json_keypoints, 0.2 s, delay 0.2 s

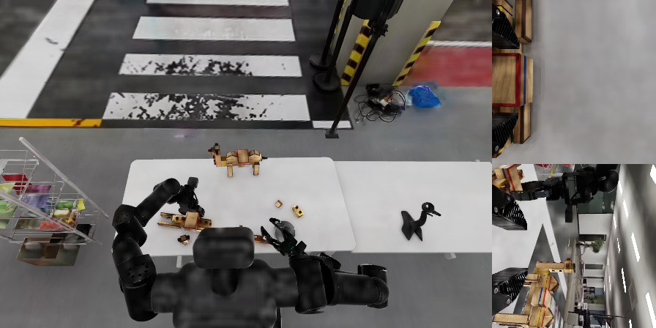R 314 -171 247, 77 64 -1, 64 -77 1, 47. L 443 204 73, 2 0 -100, -19 -98 0, 78. Camera -94 -38 1429, 53 -4 -85, -4 -100 2
{"right": {"points": [222.0, -247.9, 248.1, 293.0, -145.6, 246.7, 335.9, -197.4, 247.4]}, "left": {"points": [441.1, 204.2, 192.8, 434.2, 156.1, 72.7, 452.3, 252.0, 72.9]}}

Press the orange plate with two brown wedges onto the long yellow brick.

{"right": {"points": [221.9, -247.8, 248.2, 292.8, -145.2, 246.6, 336.1, -197.6, 247.5]}, "left": {"points": [440.8, 204.8, 198.9, 433.8, 156.5, 78.4, 452.3, 254.5, 79.4]}}
